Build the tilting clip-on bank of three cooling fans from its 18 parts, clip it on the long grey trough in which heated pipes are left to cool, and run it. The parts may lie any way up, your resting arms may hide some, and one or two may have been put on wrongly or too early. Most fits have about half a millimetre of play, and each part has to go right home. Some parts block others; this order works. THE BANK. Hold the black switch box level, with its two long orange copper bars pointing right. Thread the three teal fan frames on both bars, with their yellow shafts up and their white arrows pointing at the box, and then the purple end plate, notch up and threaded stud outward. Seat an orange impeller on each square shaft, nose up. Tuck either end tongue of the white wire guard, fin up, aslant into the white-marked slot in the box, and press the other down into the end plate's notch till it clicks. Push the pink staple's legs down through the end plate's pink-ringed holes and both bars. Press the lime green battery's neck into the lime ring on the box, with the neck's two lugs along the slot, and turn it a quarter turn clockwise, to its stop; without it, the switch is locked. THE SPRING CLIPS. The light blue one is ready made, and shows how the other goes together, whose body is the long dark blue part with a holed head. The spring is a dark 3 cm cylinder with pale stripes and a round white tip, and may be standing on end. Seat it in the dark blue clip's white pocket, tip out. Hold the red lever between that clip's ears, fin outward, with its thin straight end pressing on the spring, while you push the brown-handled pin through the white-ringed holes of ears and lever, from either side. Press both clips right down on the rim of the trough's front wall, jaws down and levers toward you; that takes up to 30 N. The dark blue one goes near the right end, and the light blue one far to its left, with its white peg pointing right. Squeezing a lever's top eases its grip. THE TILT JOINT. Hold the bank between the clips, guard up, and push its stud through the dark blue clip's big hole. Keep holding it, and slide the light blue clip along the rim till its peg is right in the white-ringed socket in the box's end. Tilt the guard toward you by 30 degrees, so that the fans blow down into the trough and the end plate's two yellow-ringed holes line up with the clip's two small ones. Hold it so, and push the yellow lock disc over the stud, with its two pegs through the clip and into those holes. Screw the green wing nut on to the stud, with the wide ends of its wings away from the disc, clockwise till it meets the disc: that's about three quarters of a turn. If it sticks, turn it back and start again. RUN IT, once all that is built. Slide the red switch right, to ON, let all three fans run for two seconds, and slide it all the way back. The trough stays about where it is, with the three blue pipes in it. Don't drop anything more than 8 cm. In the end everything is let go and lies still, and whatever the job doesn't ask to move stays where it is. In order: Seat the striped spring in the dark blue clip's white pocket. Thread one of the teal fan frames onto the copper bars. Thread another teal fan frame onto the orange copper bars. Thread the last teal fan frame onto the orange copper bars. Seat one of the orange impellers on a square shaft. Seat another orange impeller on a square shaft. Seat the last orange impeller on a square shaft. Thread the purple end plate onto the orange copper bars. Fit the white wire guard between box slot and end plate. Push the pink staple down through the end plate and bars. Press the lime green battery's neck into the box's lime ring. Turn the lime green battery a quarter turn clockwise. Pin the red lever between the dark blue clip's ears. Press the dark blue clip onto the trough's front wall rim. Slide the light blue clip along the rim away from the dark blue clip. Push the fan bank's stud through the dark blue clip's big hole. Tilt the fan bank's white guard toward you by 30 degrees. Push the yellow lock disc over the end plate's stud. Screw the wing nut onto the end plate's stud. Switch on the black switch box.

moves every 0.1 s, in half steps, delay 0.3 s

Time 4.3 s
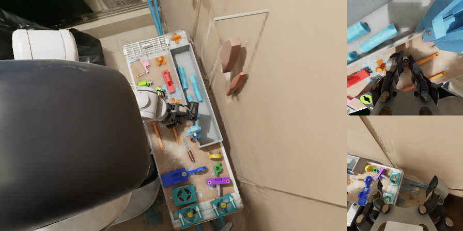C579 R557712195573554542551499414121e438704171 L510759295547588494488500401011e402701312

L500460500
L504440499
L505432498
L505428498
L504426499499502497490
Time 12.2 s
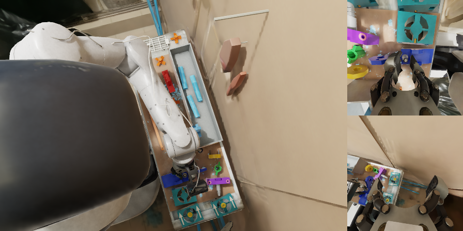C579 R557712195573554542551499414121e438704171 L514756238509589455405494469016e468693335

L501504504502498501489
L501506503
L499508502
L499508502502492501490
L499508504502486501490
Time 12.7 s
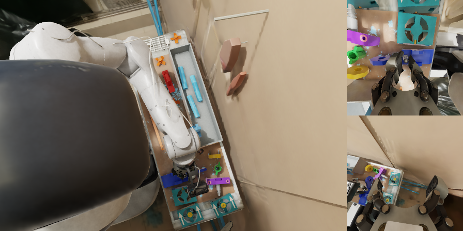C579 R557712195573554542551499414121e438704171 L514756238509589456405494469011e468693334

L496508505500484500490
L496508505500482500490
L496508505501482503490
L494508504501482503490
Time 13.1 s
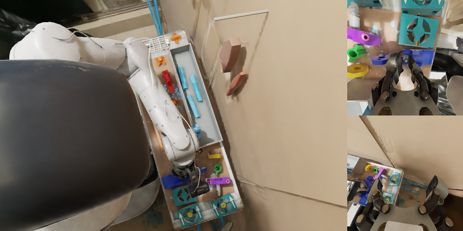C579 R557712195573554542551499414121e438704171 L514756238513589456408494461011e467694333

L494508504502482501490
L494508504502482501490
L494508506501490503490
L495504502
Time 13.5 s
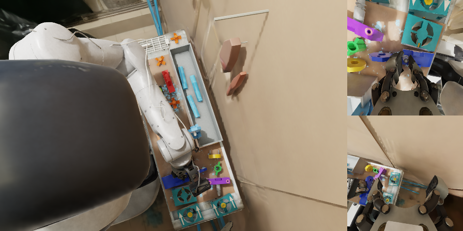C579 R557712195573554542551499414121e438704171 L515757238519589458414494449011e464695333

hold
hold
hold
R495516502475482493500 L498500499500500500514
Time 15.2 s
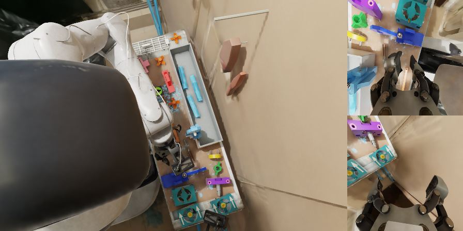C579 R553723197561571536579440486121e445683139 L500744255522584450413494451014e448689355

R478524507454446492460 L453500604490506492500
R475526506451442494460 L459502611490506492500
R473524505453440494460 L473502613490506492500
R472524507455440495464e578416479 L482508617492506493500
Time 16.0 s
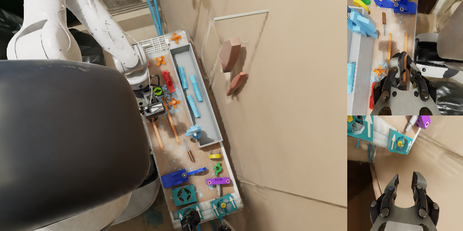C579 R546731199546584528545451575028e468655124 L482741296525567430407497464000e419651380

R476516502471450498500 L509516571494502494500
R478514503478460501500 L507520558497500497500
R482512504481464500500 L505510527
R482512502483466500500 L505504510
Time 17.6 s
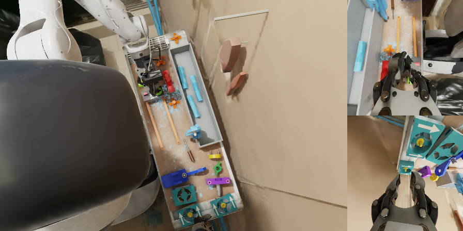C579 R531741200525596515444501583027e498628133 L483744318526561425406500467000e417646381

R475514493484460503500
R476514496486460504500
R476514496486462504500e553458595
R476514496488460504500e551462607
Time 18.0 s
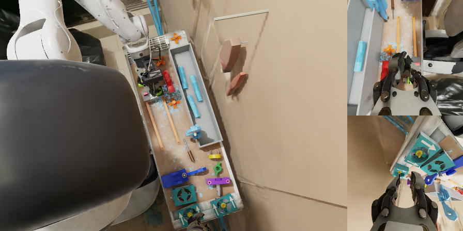C579 R527743201520597512424508564027e510618146 L483744318526561425406500467000e417646381

R477514494487460506500
R479514493486462504500
R479516495488460504500e533484622
R474516495489460507500e527490635
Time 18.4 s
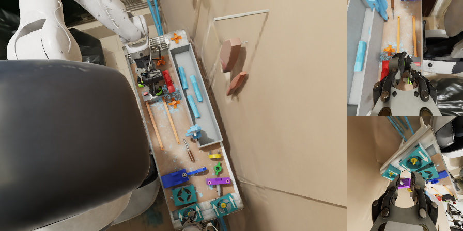C579 R522746201514598510409509540027e519611164 L483744318526561425406500467000e417646381

R477516492488460504500
R477516492490460505500
R477518494492460506500e500518633
R479518493490460505500e491526639
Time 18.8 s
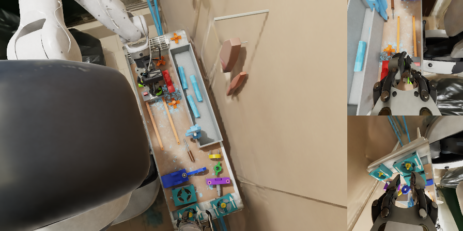C579 R517749201509599506401508510027e525609190 L483744318526561425406500467000e417646381

R477520492489458507500
R477520494491458507500
R476522496494460506500e468550616
R485514495494476504500e476534574
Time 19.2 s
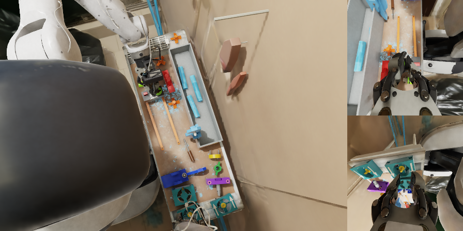C579 R513752201503600503402504482027e524613213 L483744318526561425406500467000e417646381

R496506494496490501500
hold
hold
hold
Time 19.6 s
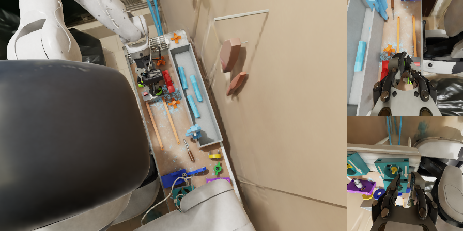C579 R510755200500600500406500465027e521619228 L483744318526561425406500467000e417646381

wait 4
R499512497499500502500 L498506499
R497522497 L498512499
R494522498499500504500e498528518 L498514499
R496518499e495524521 L496510499
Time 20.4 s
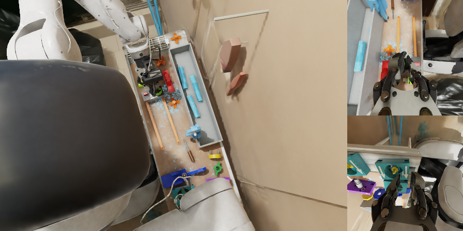C579 R510756200500600500407500464027e521620228 L484745318526561425406500467000e418646381

R500514500 L496508499
R498512499 L498506499
R497512501 L497506501
R499510502 L497506501
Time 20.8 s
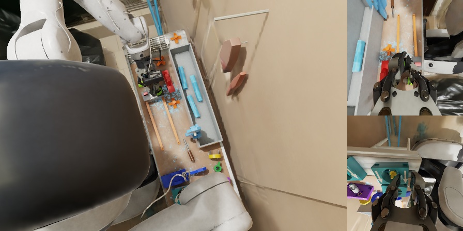C579 R510759199499600499406499465027e521624230 L484746318526561425406501467000e418647380

R501506503500500500473 L496508499
R500502500500500500473 L496510499
R500500500500500500482 L496510499
R499500502500500500482e495504509 L494506500
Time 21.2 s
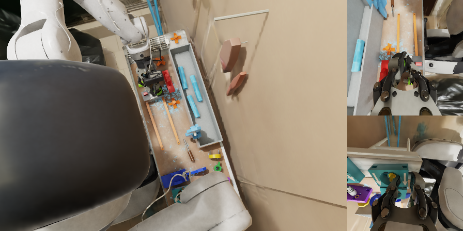C579 R510761199499600499407498464018e521626231 L484747318527560425406501467000e418648380

R499500502500500500481e495504509 L494506500
L494506500
L494506500
L494506500
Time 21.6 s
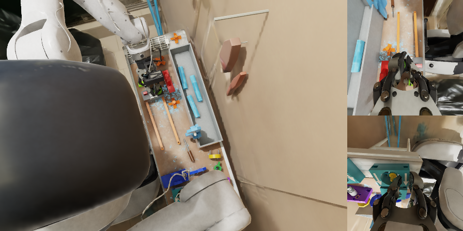C579 R509761199499600498407499464019e521626231 L484747318527560425406501467000e418649380

L494506500
L494506500
L494506500
L494506500
L494506500
L494506500
L494506500
R500480500 L494508500
R500460500 L494508500
R499448510 L494508500
R496446524 L494508500
R492456542 L494508500
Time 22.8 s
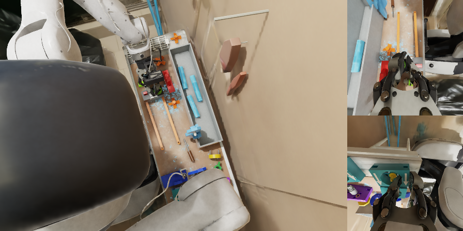C579 R509758199499600498406498465019e519623232 L484747318527560425406501467000e418649380

R491464550e477442492 L494508500
R486474557501500498490e486448480 L494508500
R487478561 L494508500
R484484562 L494508500
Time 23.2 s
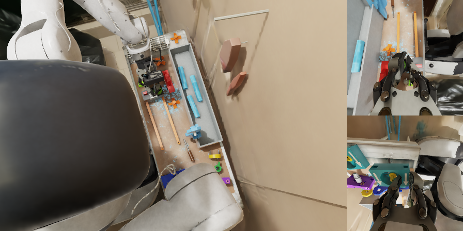C579 R508750205499600498406498465019e514614234 L484747318527560425406501467000e418649380

R485486560e498472476 L494508500
R484490562500500500490e510478465 L493508502
R484494569 L493508502
R485496567 L494508500
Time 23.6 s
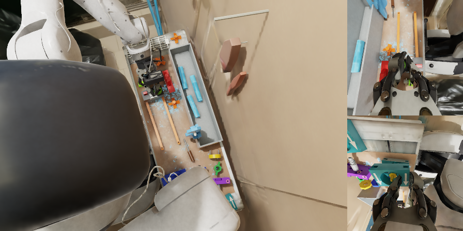C579 R505746216499600498406498465019e511606233 L484747318527560425406501467000e418649380

R484498562e512502485 L494508500
R486502563e522510480 L493508502
R483504566502502501490 L493508502
R482508564 L494508500
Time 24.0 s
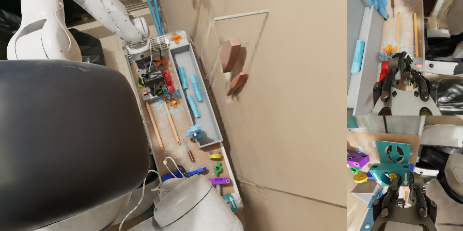C579 R501746228499600497406498466019e512604230 L484747318527560425406501467000e418649380

R483510562e518528498 L494508500
R483516562e525538494 L493508502
R480518563502502501490 L493508502
R483524555 L494508500
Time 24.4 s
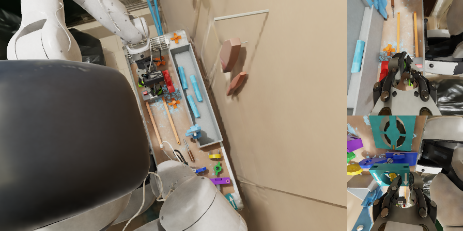C579 R498747242500600497406499466019e514608229 L484747318527560425406501467000e418649380

R485528543e516548508 L494508500
R490522528e521542495 L493508502
R491522520 L493508502
R497522514 L493508502
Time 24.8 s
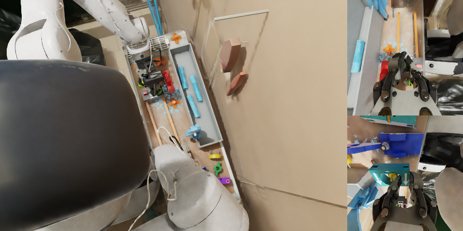C579 R496752252500600497406499467019e517615231 L484747318527560425406501467000e418649380

R497522509 L493508502
R499516504e511524493 L493508502
R500514500e514522490 L493508502
R499512502 L494508500
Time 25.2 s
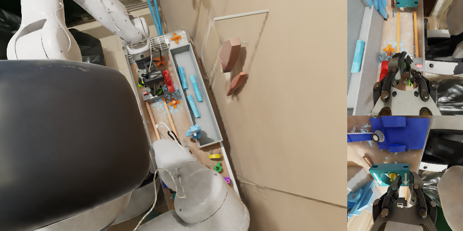C579 R494755256499600498405498467019e519621231 L484747318527560425406501467000e418649380

R502510501 L493508502
R503510499 L493508502
R503512499 L493508502
R503512499 L493508502
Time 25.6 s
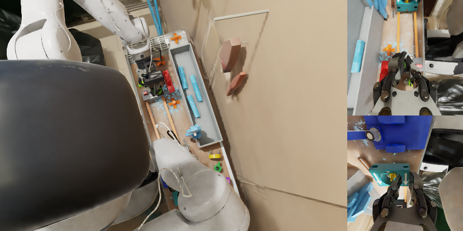C579 R494758256499600498406498467019e521625231 L484747318527560425406501467000e418649380

R503508499 L493508502
R501504498 L493508502
L493508502
L493508502
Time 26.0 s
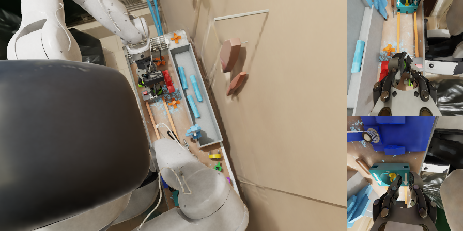C579 R494760256499600498405498467019e521627231 L484747318527560425406501467000e418649380

L493508502
L493508502
L493508502
L493508502
L493508502
L493508502
L493508502
L493508502
L493508502
L493508502
R501500504 L493508502
R499502508502500501490 L493508502
R495502513 L493508502
R492500516 L493508502
R491500520 L493508502
R491500520 L493508502
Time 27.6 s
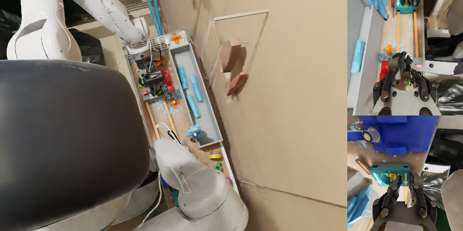C579 R494761257500600498406499467019e521627232 L484747318527560425406501467000e418649380

R487498531 L493508502
R483496543 L493508502
R487498531 L493508502
R488500528 L493508502
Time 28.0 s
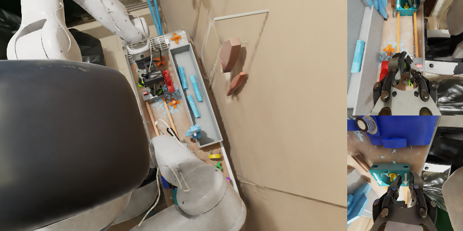C579 R493761261500600498405499467019e520628234 L484747318527560425406501467000e418649380

R488500528 L493508502
R487498530 L493508502
R487498525e502512501 L493508502
R490498518e506512496 L493508502
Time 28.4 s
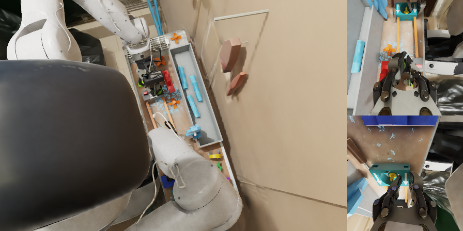C579 R491761267500600498406499467018e518630236 L484747318527560424406501467000e418649380

R492498516 L493508502
R495500515 L493508502
R492500516 L493508502
R492498516 L492508504
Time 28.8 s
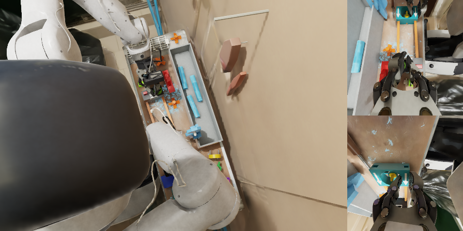C579 R490761269500600498406499467018e518631237 L484747318527560424406501467000e418649380

R492498516 L492508504
R493498514 L492508504
R494498511 L492508504
R495498507 L492508504
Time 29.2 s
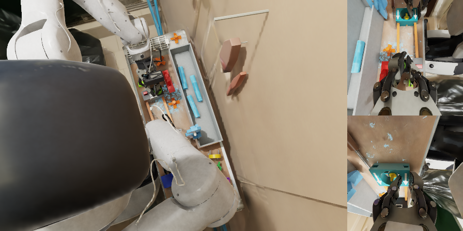C579 R489761271500600498406499467018e518632237 L484747317527560424406501467000e418649380

R496498505 L492508504
R496498505 L492508504
R496500505 L492508504
R496500505 L492508504
R497498503 L492508504
L492508504
L492508504
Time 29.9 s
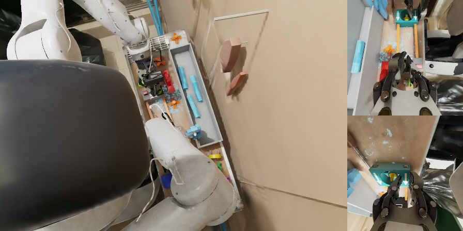C579 R489761273500600498406499467018e517632238 L484747317527560424406501467000e418649380

L493508502
L493508502
L492508504
L492508504
R500500500500500500514 L493508502
R500500500500500500507 L493508502
L492508504
L492508504
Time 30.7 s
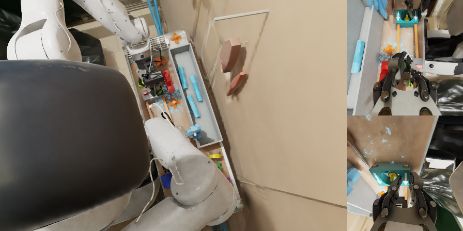C579 R488761273499600498406499467019e517632238 L484747317527560424406501467000e418649380

L492508504
L492508504
L492508504
L492508504
R500470500 L492508504
R500440500 L492508504
R529434472502500501500 L492508504
R555442441504498501500 L492508504
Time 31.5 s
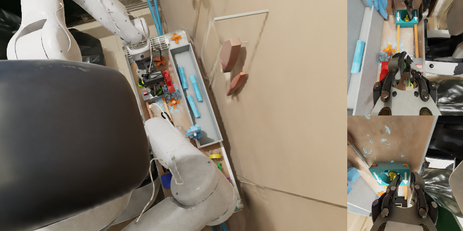C579 R488760273499600498406499467025e518631237 L484747317527560424406501467000e418649380

R573462420504500499500 L492508504
R575476414504500499500 L492508504
R566486421504500501500 L492508504
R556490437e490454475 L492508504
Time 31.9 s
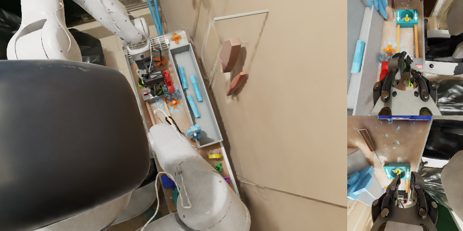C579 R496748264498600501406498465025e521619227 L484747317527560424406501467000e418649380

R547494444502500501500e480456497 L492508504
R550496443 L492508504
R547498444501498498500 L492508504
R544498448e487476500 L492508504
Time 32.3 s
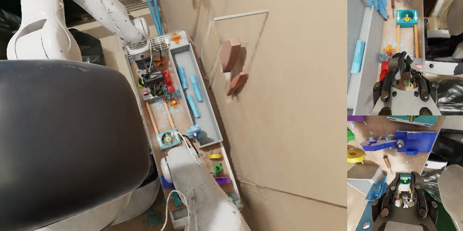C579 R507746251496600504406498465025e522611218 L484747317527560424406501467000e418649380

R543500445502500501500e481476510 L492508504
R548500443 L492508504
R546502442501498498500 L492508504
R546502448e483494530 L492508504
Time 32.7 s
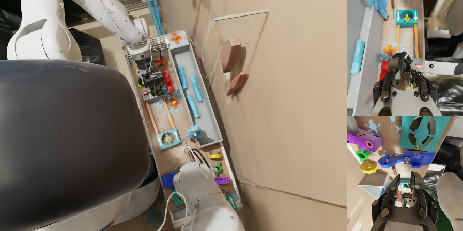C579 R515745241496600506407498463025e520606217 L484747317527560424406501467000e418649380

R547502444502500501500e474500555 L492508504
R550502443 L492508504
R550506441499496497500 L492508504
R545508444 L492508504
